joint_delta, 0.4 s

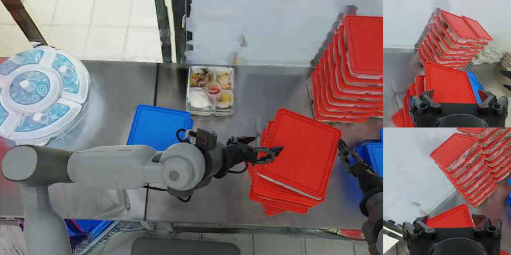R joints 45 -18 -42 128 163 -25 65, 438 -419 461, 82 -1 -57, -36 -78 -52, 89. L joints -34 -67 45 -111 -149 10 -56, 445 -207 456, 47 -72 -51, -46 -69 55, 88. Camera 117 -35 1261, 41 3 -91, 7 -100 0

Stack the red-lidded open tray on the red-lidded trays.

done
